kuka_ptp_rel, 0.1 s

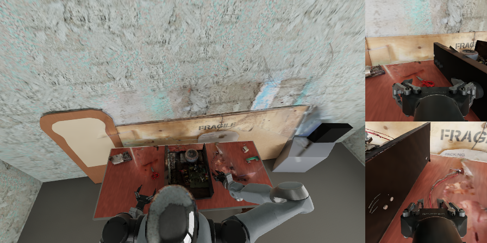R joints -152 -27 56 107 84 18 16, 464 -270 20, 69 34 -64, 43 -90 -1, 35. L joints 137 -79 -36 -134 -10 -5 3, 289 214 124, 94 -15 -31, -16 -99 1, 102. Camera -71 -22 1244, 66 2 -75, 5 -100 1

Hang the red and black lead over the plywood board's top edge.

R: PTP_REL {A1 -0.58, A2 -0.39, A3 0.18, A4 -0.43, A5 0.14, A6 0.32, A7 0.01}
R: GRIP(34.3)
